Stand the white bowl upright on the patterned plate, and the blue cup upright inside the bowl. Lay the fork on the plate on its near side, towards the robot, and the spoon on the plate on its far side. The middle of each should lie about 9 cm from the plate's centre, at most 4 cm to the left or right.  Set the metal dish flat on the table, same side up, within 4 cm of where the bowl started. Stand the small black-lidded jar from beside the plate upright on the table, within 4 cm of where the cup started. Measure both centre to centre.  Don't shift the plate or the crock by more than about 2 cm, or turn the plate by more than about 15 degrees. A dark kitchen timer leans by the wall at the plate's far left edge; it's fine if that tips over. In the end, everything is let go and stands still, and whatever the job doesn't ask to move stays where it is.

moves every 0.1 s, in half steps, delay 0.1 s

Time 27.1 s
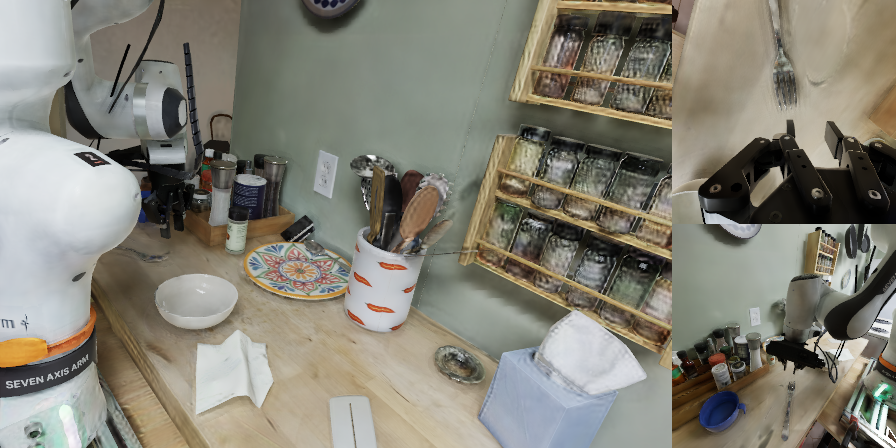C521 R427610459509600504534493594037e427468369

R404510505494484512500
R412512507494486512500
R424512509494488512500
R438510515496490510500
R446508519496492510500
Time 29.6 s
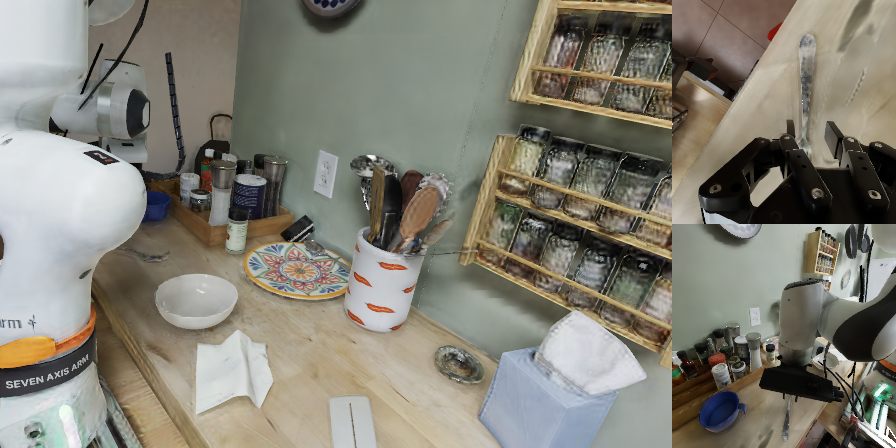C521 R402614460499600500520501598037e426470377

R504496498
R504496498
R504496498
R504496498
R504496498
R504496498
R504496498
R504498498
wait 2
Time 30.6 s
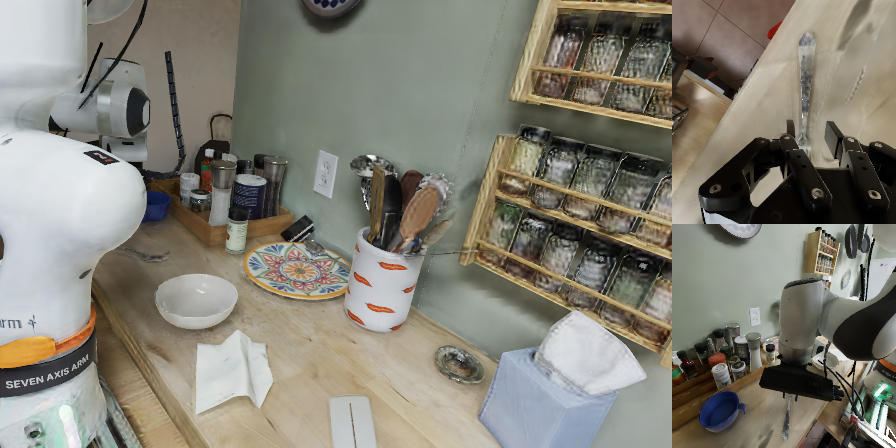C521 R402613460499600500520500598037e426470376

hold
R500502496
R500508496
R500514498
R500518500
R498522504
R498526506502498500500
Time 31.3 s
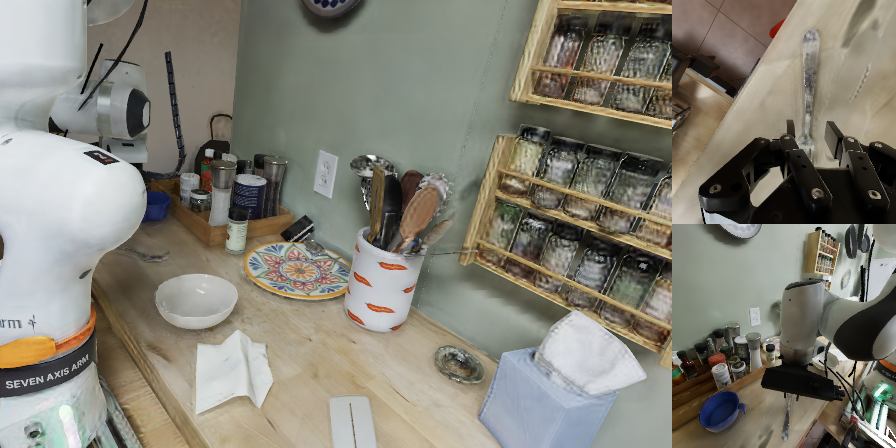C521 R402614459500600499520501598037e426470376

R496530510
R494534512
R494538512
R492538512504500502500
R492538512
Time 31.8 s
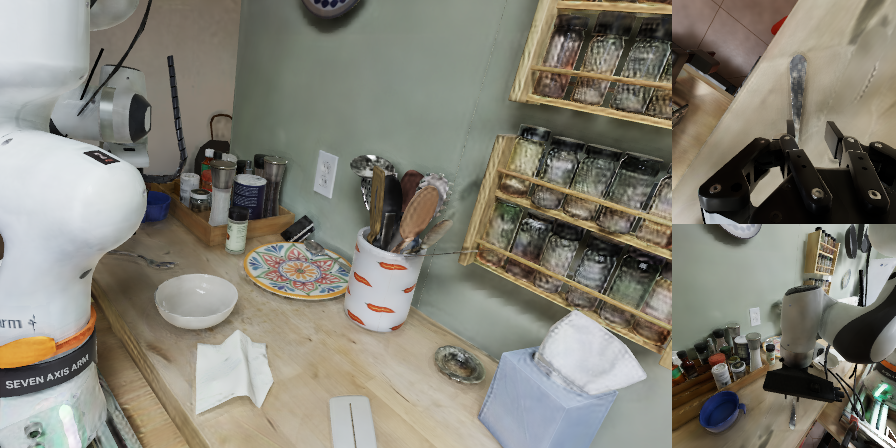C521 R403616458500600498518502598037e426470378

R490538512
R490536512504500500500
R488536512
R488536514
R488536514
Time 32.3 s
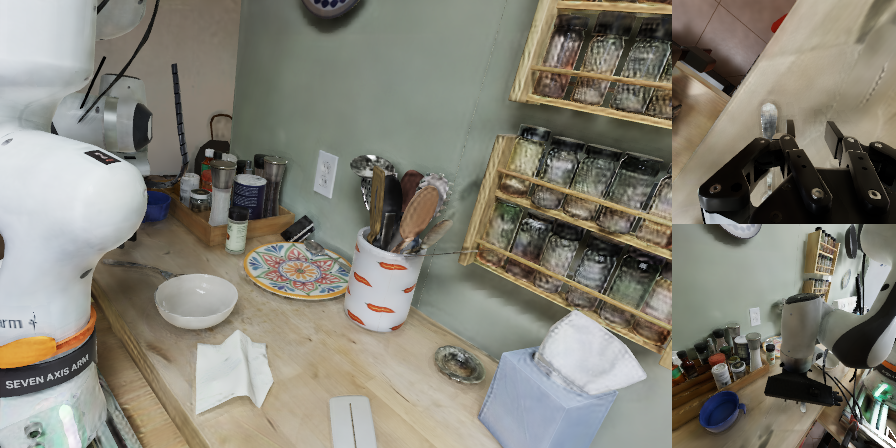C521 R403620458501600499517501599037e427472382

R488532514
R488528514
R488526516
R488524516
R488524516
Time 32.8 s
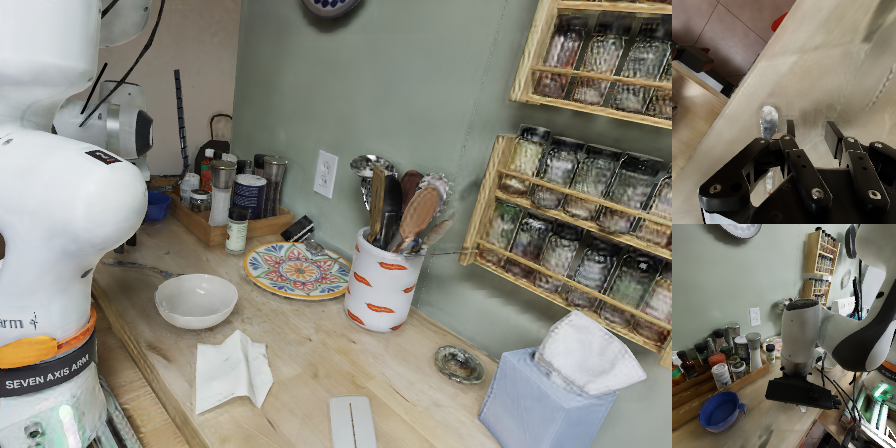C521 R404623458501600499516501599037e428473384

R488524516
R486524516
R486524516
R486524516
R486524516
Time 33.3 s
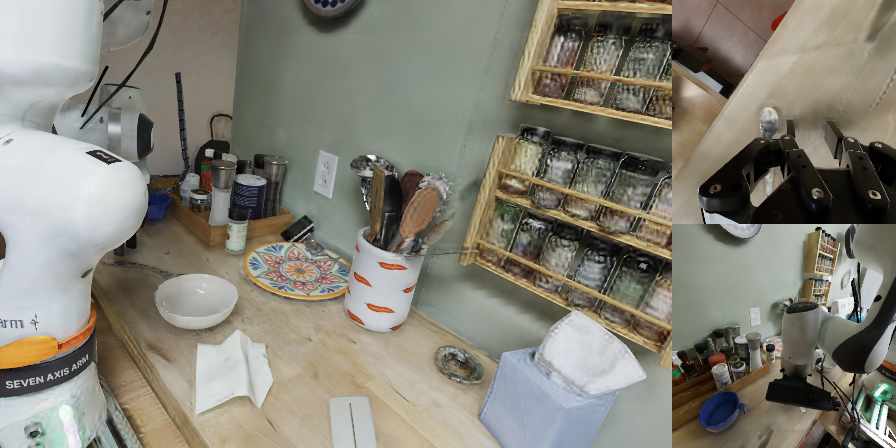C521 R404624458501600499516501599037e428473385

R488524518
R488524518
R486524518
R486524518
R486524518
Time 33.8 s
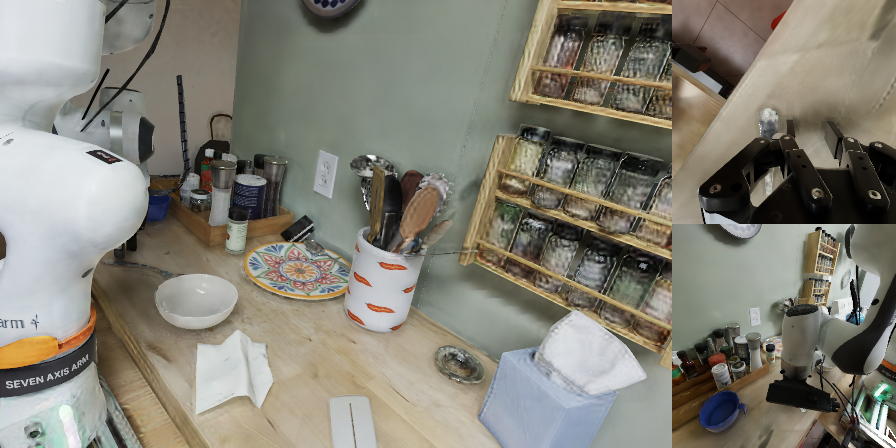C521 R404626457501600499516501599037e429474387

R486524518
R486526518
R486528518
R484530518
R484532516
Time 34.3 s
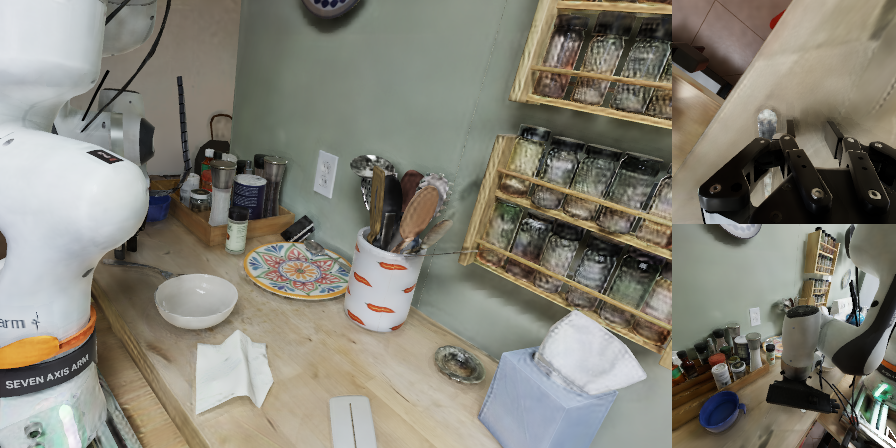C521 R404626458502600499516500599037e429474387

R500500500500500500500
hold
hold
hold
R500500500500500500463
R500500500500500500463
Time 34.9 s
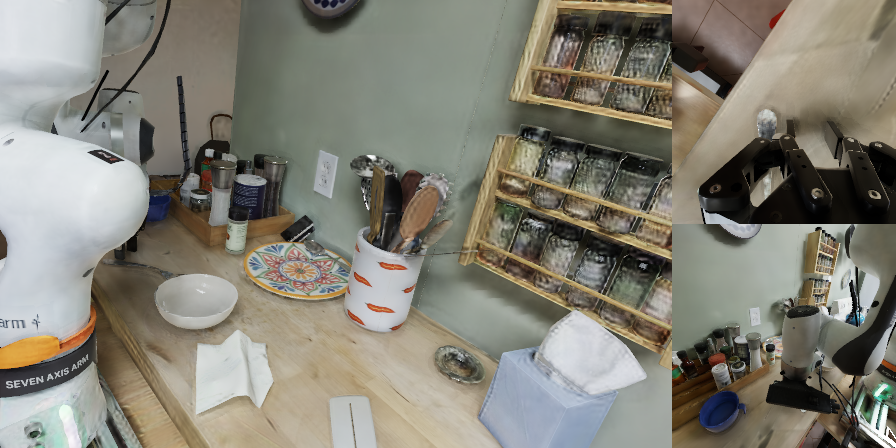C521 R404626458502600500516500599037e428474387

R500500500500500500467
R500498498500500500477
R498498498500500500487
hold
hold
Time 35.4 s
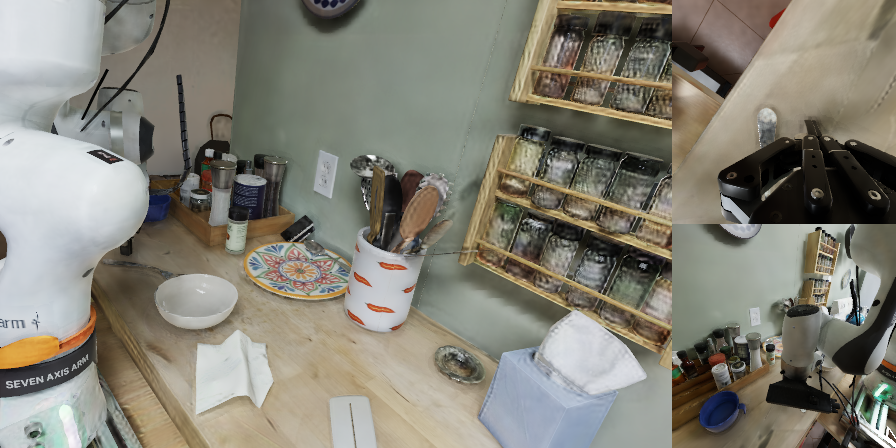C521 R404626458502600500516500599000e428474387

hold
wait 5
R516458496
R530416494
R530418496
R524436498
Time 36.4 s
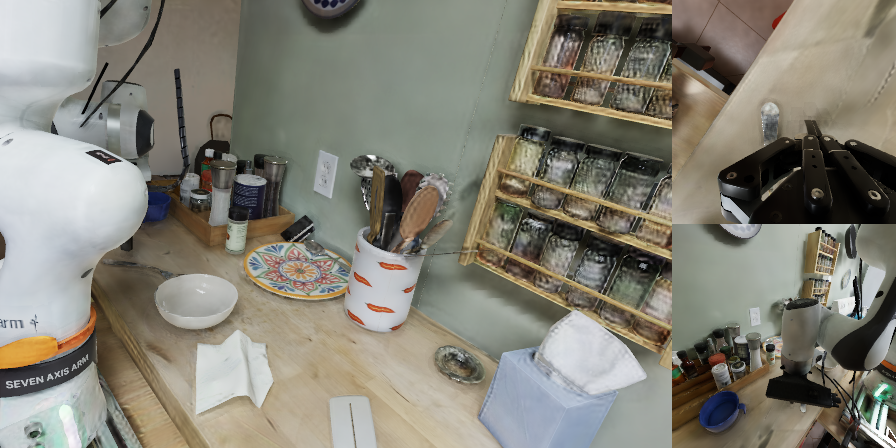C521 R405621457501600498517502599000e428472383

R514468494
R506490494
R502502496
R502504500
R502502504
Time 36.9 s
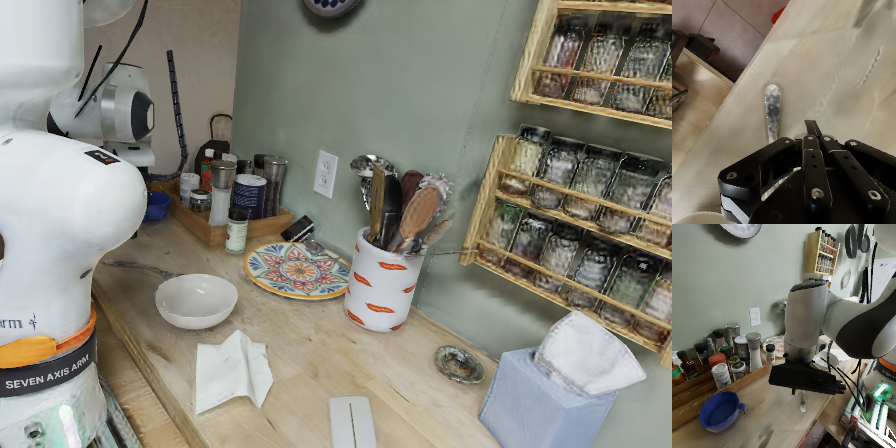C521 R408614456503600499516500599000e426469374

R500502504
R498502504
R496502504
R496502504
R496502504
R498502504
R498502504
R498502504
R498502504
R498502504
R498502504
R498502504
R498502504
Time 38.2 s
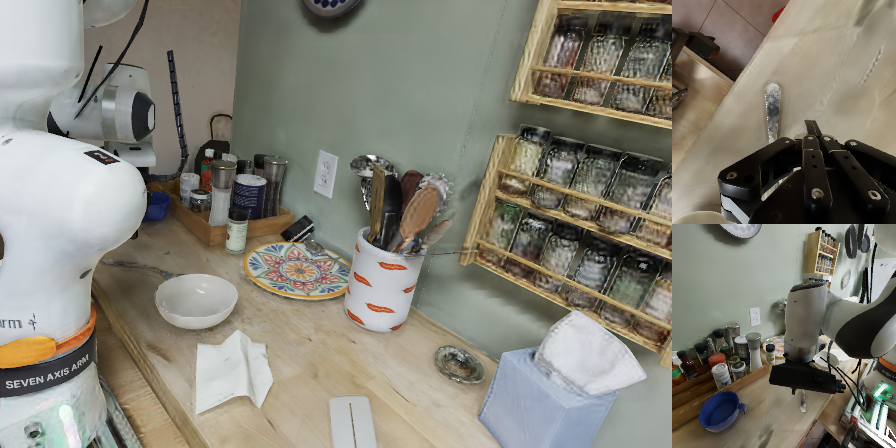C521 R408615456503600500516500599000e426469374

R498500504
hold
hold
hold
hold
